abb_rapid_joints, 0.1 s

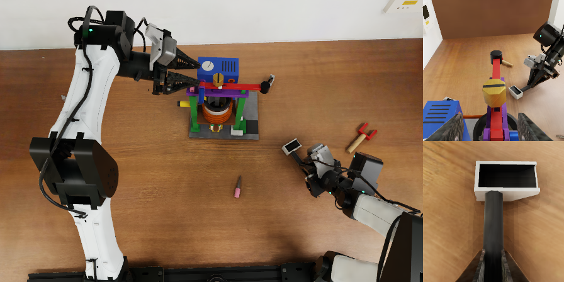R joints -21 85 19 10 -35 -39, 288 -255 22, 62 36 -69, 50 -87 -1, 14. L joints -5 131 128 -79 76 84, 440 53 274, -4 -97 -22, -100 5 -3, 45. Camera 70 30 787, 37 -2 -93, -3 -100 1
T_ROB_R: MoveAbsJ [-21.4,85.4,19.5,10.3,-34.7,-39.1], vmax, fine, tool0;
T_ROB_R: g_MoveTo 13.7;
T_ROB_L: MoveAbsJ [-4.8,130.6,127.6,-79.4,76.5,83.8], vmax, fine, tool0;
T_ROB_L: g_MoveTo 44.7;

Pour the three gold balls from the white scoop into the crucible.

T_ROB_R: MoveAbsJ [-21.4,86.0,19.5,10.3,-33.7,-39.4], vmax, fine, tool0;
T_ROB_R: g_MoveTo 0.0;
T_ROB_L: g_MoveTo 45.5;
